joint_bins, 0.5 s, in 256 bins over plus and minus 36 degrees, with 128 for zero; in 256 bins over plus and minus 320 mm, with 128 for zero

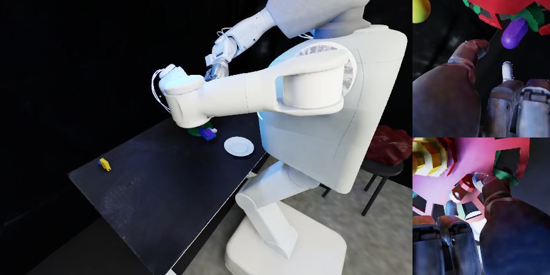R joints 126 -17 -56 81 -137 -57 27, 463 -27 208, 40 30 -87, 57 -82 -1, 40, tips -50 -69 202, -48 -120 202, -26 -75 100, -5 -78 93, 13 -85 83. L joints 83 -30 3 66 -68 6 -3, 603 2 227, 0 -70 -72, 100 0 1, 33, tips -45 75 197, -44 116 197, -25 77 99, -4 79 94, 15 84 84. Camera -80 660 622, 51 -60 -62, -77 -64 0

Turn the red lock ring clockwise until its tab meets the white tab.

124 130 128 124 127 128 127 111 128 128 128 128 128 128 128 128 128 128 128 128 128 128 128 128 128 128 128 128 128 128 92 128 128 128 128 128 128 128 128 128 128 128 128 128 128 128
